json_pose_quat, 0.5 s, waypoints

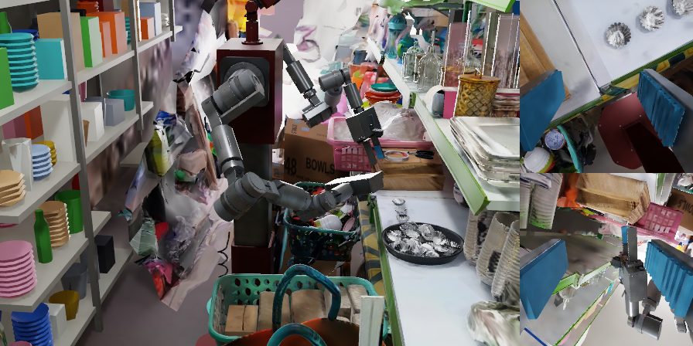R 359 -164 158, 40 91 -10, -88 35 -32, 58. L 394 77 141, 40 -18 -90, -43 -90 0, 56. Base. Camera 249 -1894 792, -12 93 -34, 99 13 0
{"right": {"position": [0.359, -0.164, 0.158], "rotation": [0.616, -0.501, 0.545, 0.269], "gripper": 0.058}, "left": {"position": [0.394, 0.077, 0.141], "rotation": [0.047, 0.951, -0.213, 0.218], "gripper": 0.056}, "base": [0.000, 0.000, 0.000]}

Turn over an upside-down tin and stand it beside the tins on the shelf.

{"done": true}
